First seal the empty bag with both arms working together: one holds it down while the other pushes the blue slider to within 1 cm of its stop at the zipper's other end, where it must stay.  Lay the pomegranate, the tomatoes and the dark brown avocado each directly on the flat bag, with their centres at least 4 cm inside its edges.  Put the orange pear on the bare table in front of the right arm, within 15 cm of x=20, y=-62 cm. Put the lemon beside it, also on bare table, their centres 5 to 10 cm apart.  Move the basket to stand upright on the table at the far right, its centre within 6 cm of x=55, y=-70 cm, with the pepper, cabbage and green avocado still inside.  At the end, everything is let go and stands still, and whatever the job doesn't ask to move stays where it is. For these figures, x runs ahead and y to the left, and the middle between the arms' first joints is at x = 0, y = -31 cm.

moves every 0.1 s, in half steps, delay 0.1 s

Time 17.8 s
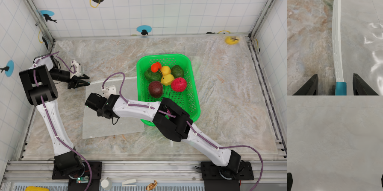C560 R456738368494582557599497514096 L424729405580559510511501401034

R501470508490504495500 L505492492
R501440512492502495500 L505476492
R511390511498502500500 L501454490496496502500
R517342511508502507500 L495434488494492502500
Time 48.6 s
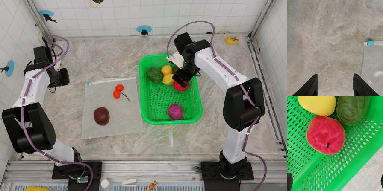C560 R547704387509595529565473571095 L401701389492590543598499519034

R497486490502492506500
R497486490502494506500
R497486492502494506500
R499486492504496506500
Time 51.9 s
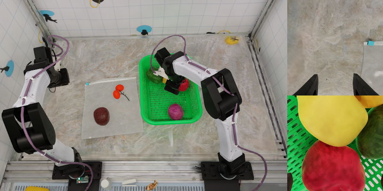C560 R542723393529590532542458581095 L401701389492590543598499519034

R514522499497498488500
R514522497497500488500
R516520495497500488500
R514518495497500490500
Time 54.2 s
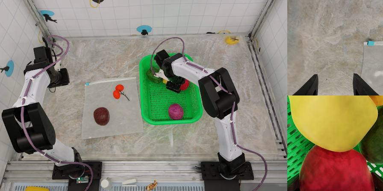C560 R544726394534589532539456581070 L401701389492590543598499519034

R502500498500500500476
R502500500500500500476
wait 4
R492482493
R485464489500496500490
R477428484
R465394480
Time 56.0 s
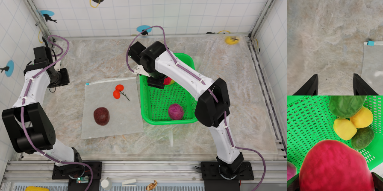C560 R518695381525589539521456587070 L401701389492590543598499519034

R365480417513456515490
R357478426517454517490
R352488430517452519490
R346498433519448521490
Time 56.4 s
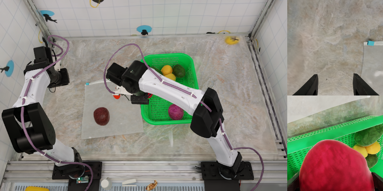C560 R498695366512588545500454589070 L401701389492590543598499519034

R363538449511460513490
R382580464504472502490
R417626482497486490490
R442648494493494485490
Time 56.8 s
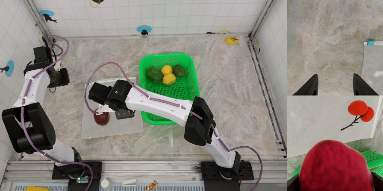C560 R480702357501588548482453586070 L401701389492590543598499519034

R460620499495498492490
R464592500498498498490
R468560498500498506490
R470548496501498508490
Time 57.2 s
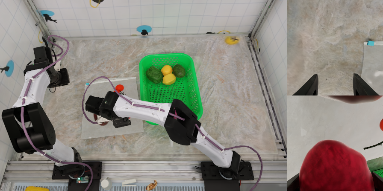C560 R477720356509589545477458588070 L401701389492590543598499519034

R482538503502500506490
R489530509500502506490
R491524509
R492524505
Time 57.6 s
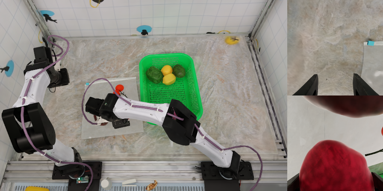C560 R475723357508589545477457587070 L401701389492590543598499519034

R492522503
R492522503
R492522503
R492522501
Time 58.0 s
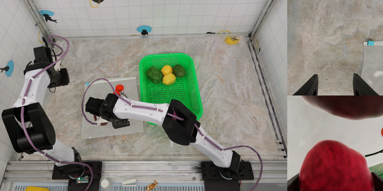C560 R475723357507589546478457587070 L401701389492590543598499519034

R494520502
R496516502
R498510500
hold
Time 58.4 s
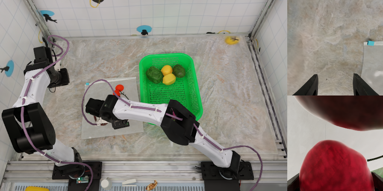C560 R474726357507589546478457587070 L401701389492590543598499519034

hold
hold
hold
hold
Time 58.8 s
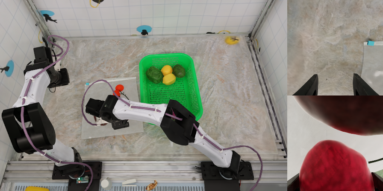C560 R474726357506589545478457588070 L401701389492590543598499519034

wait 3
R500498500500500500527
R500498500500500500527
R500498500500500500521
hold
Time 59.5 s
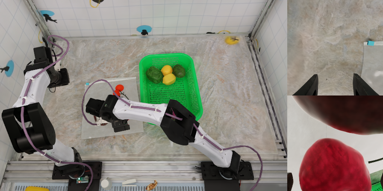C560 R474726357506589545478457588095 L401701389492590543598499519034

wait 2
R498478494
R499460488
R499410482500498504500
R504364474499496508500
R523344486497492514500
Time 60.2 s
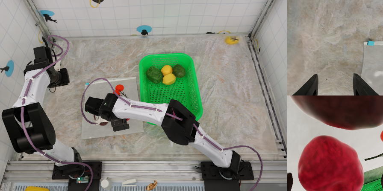C560 R473722357506589545478457588095 L401701389492590543598499519034

R544334499497488518500
R578358531493484516469
R612396568489480509469
R632446591486478503484
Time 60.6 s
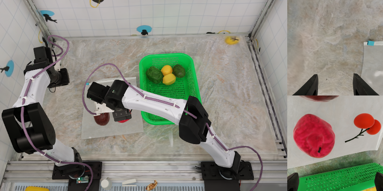C560 R479703360497590543480457588074 L401701389492590543598499519034

R626474599486474503500
R608480596487468509500
R596472595491464513500
R592466594493462516500
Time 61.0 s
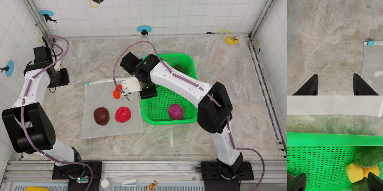C560 R505703378499595532477468592065 L401701389492590543598499519034

R594462597493462516500
R594464595493462514500
R592466596493462514500
R575506575484464505500
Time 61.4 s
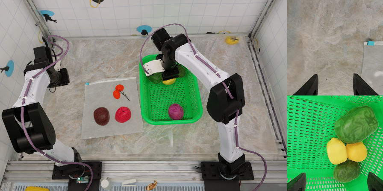C560 R525699398490595529472469591065 L401701389492590543598499519034

R561544550474466498500
R525558512470470496500
R501554486472476496500
R486526471480482499500
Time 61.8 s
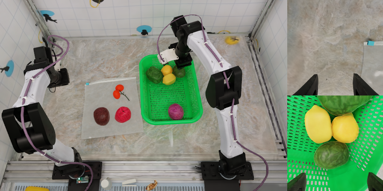C560 R537706412489597521464476590065 L401701389492590543598499519034

R484504475488486501500
R485492479492488503500
R483492481494490504500
R485496481492492503500
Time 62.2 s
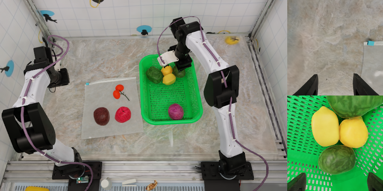C560 R537708411489598516461480590065 L401701389492590543598499519034

R485498481492492501500
R487500485494492502500
R489502487496494502500
R493504489
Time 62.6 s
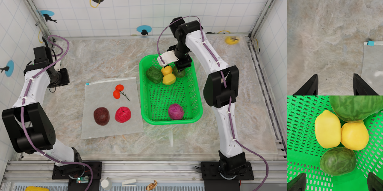C560 R536707409487598514459482589065 L401701389492590543598499519034

R496502494
R500504496
R502504498
hold
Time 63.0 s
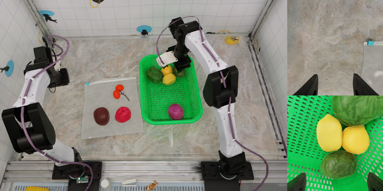C560 R535707409486598513457482589065 L401701389492590543598499519034

hold
hold
hold
R500496502
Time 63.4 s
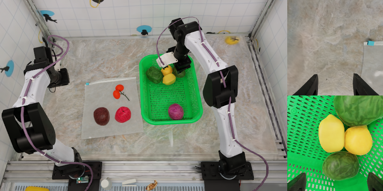C560 R535708408487598512457483589065 L401701389492590543598499519034

R500494504
R500494504
R500494504
R500494504
R494508500500502498494
R488524497498502494494
R479556491497502488500
R471584486493504483500
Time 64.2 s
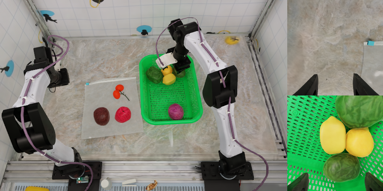C560 R534709407487599511456485589060 L401701389492590543598499519034

R476584492495506482500
R486572503499508484500
R499550512501508488500
R509532515503508492500
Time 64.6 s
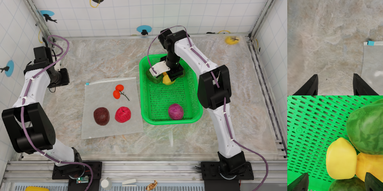C560 R528718403492600506454491588060 L401701389492590543598499519034

R509530515503508492500
R509532515502508494500
R511538511502508494500
R509542511500506494500
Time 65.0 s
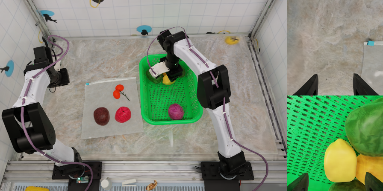C560 R528720404493600507455491589060 L401701389492590543598499519034

R509540511502506494500
R507534515504506494500
R509532513502506494500
R509522515504506494500
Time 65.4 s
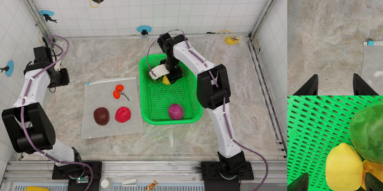C560 R529724403494600506455492589060 L401701389492590543598499519034

R507518513504506494500
R509518511502506494500
R509518509502506494500
R509518509502506494500
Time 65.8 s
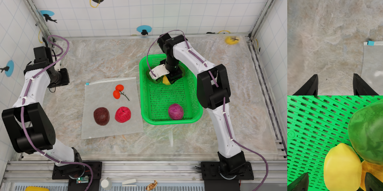C560 R528724404494600507455491589060 L401701389492590543598499519034

R507518509500504496500
R506514506
R504510504
R502502504
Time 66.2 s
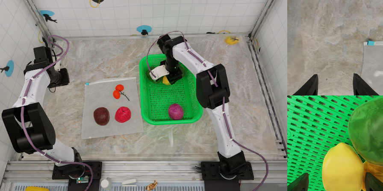C560 R529726404496600507456492590060 L401701389492590543598499519034

R502496504
R502494504
R500494502
R498494502
R498496502
R498494502
R498496502
R498496500
hold
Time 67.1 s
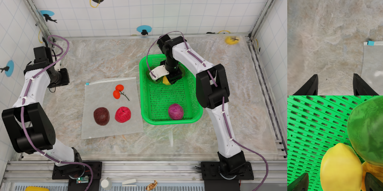C560 R529726405496600507456492590060 L401701389492590543598499519034

hold
R507498492
R511498483
R516498473
R520490465
R516468475508500503500
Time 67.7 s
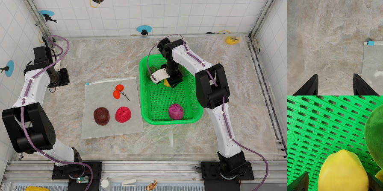C560 R531731401498600503456497590060 L401701389492590543598499519034

R513454485514500505500
R506456496514500505500
R504466500510500505500
R502472502508500503500
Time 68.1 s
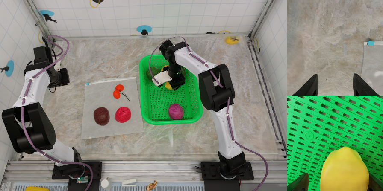C560 R533729398498600504456495590060 L401701389492590543598499519034

R504474500506500502500
R504474500506500502500
R504474500506500502500
R504476500506500502500
R502482500
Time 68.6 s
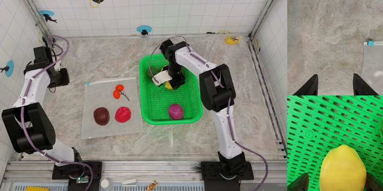C560 R533728398497600505456494590060 L401701389492590543598499519034

R502492500
hold
R502506500
R502504500
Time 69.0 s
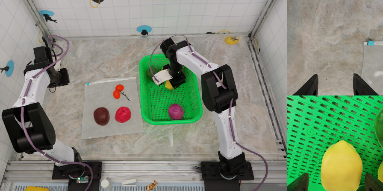C560 R533726398496600507456492590060 L401701389492590543598499519034

hold
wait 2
R502502500500500500517
R500502500500500500517
R500502500500500500510
